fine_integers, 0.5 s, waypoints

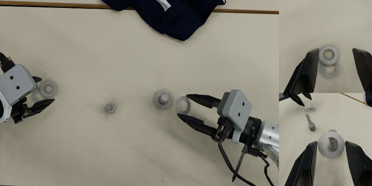R 290 -81 84, 41 87 -27, 85 -47 -23, 34. L 335 204 48, 34 -56 -76, -85 -53 1, 42. Camera 241 10 683, 13 0 -99, -3 -100 0
29026,-8092,8352,-18304,-8811,-11936,3446,33477,20391,4796,23297,-12894,8606,4245

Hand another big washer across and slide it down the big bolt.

29184,-8019,7629,-19177,-10328,-13129,0,33866,21094,3661,25351,-12445,6648,4261
